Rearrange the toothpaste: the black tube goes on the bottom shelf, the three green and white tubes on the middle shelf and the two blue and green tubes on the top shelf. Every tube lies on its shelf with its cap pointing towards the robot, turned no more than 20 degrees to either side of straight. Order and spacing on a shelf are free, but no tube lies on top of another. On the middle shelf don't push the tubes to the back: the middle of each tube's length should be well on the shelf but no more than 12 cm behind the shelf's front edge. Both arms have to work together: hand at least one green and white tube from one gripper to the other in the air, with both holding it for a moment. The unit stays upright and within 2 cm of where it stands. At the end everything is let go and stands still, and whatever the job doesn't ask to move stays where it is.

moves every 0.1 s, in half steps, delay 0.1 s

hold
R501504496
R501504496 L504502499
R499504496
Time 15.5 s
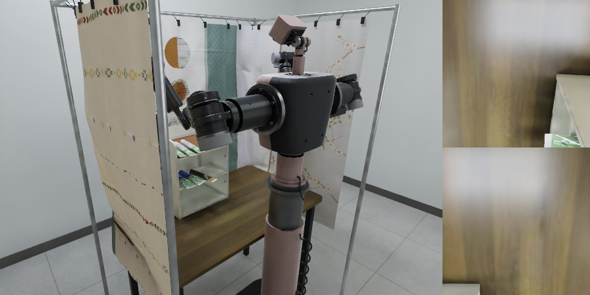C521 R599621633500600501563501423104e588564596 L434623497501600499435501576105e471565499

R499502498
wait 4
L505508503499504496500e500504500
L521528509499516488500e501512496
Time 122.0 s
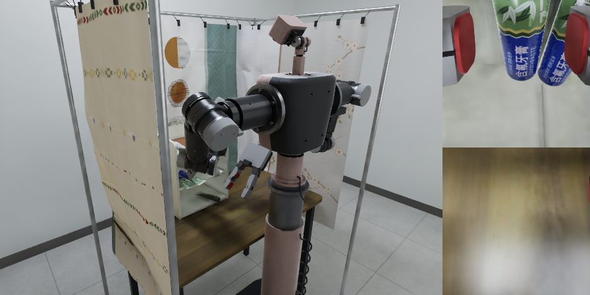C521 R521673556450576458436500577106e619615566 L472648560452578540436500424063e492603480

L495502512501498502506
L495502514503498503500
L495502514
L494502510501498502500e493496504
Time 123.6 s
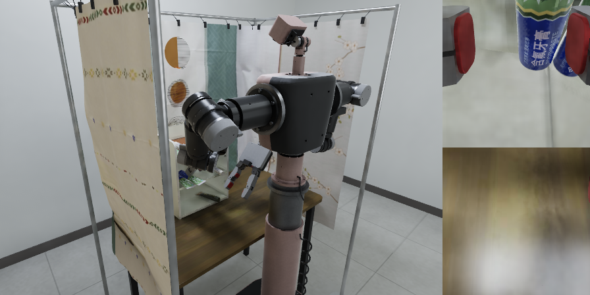C521 R521673556450576458436500577106e619615566 L469649567448575541438500422063e491601482

L495500504
L497500505
L497502505
L497502503
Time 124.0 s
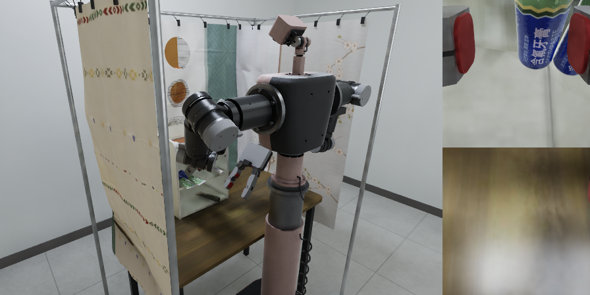C521 R521673556450576458436500577106e619615566 L468649568448575541437500422066e490600482

L497502503
L497502503
hold
L500500500500500500506
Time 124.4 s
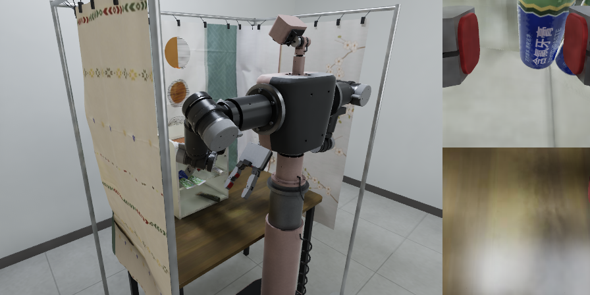C521 R521673556450576458436500577106e619615566 L468650568448575541437500422063e490600482

hold
hold
hold
hold
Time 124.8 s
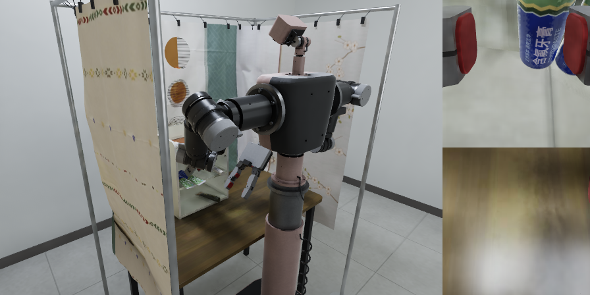C521 R521673556450576458436500577106e619615566 L468650568448575541438500422064e490600482

hold
hold
L500500500500500500505
hold
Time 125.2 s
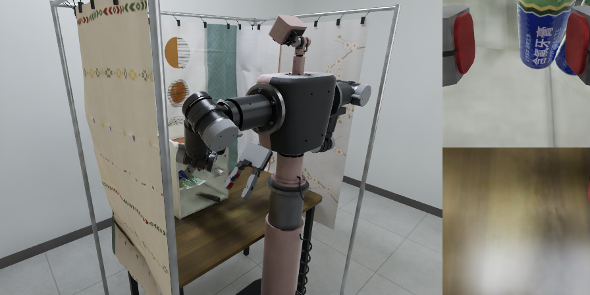C521 R521673556450576458436500577106e619615566 L468650568448575541438500422062e490600482

L500500500500500500506
hold
hold
hold
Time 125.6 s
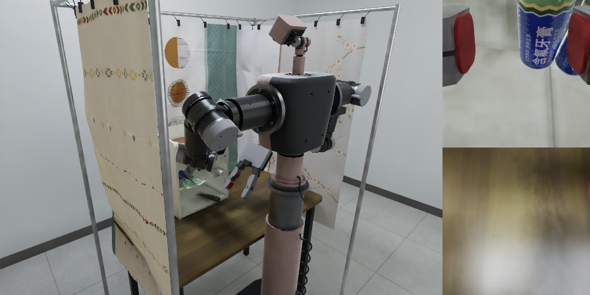C521 R521673556450576458436500577106e619615566 L468650568448575541438500422064e490600482

hold
hold
hold
L500500500500500500506
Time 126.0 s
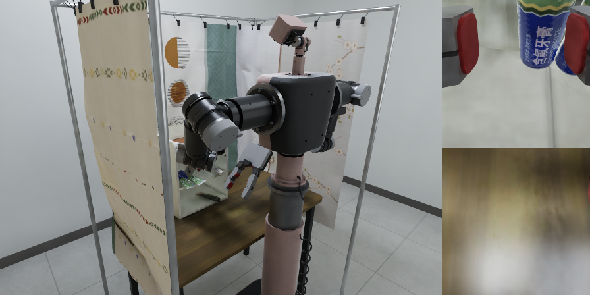C521 R521673556450576458436500577106e619615566 L468650568448575541438500422063e490600482

hold
L500500500500500500506
hold
hold
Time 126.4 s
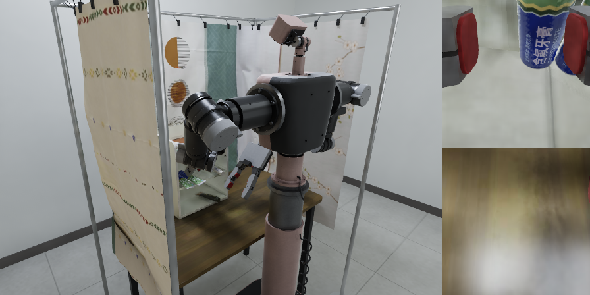C521 R521673556450576458436500577106e619615566 L468650568448575541438500422064e490600482

hold
hold
hold
hold
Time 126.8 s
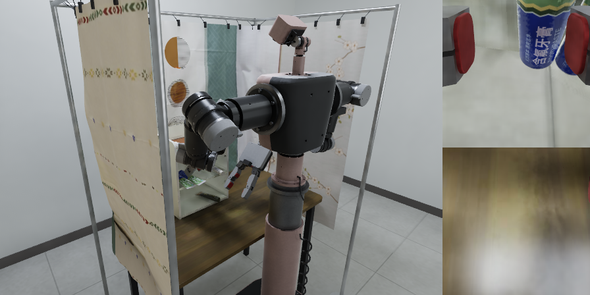C521 R521673556450576458436500577106e619615566 L468650568448575541438500422063e490600482

L500500500500500500506
hold
L500500500500500500505
hold
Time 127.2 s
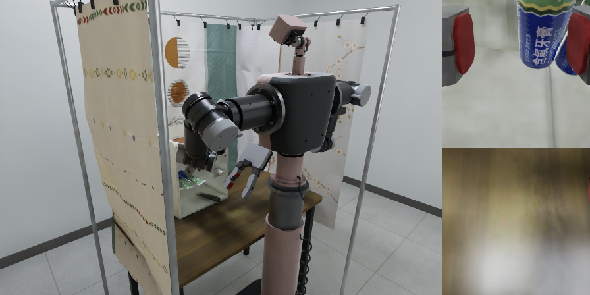C521 R521673556450576458436500577106e619615566 L468650568448575541438500422064e490600482

hold
hold
hold
hold
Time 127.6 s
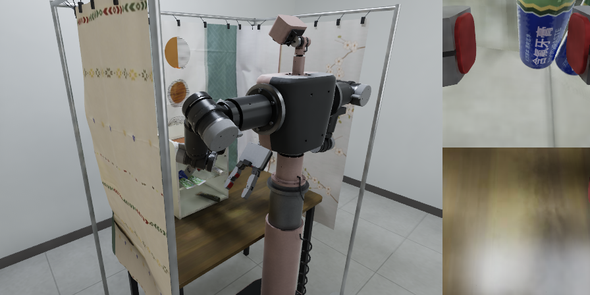C521 R521673556450576458436500577106e619615566 L468650568448575541438500422065e490600482

hold
L500500500500500500506
hold
L500500500500500500506
